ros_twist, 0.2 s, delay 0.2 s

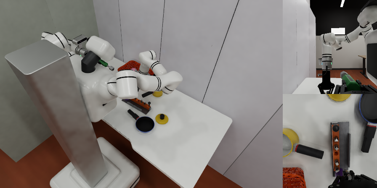R 288 -41 141, -2 26 -96, -100 -1 1, 12. L 217 195 323, 1 -100 0, -100 -1 0, 28. Camera -392 -618 1027, 55 43 -72, 62 -79 0

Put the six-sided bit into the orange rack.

right_twist: {linear: {x: 0.007, y: -0.005, z: -0.032}, angular: {x: -0.16, y: 0.00, z: 0.00}}
right_gripper: {position: 0.000}
left_twist: {linear: {x: 0.000, y: 0.000, z: 0.000}, angular: {x: 0.00, y: 0.00, z: 0.00}}
left_gripper: {position: 0.001}
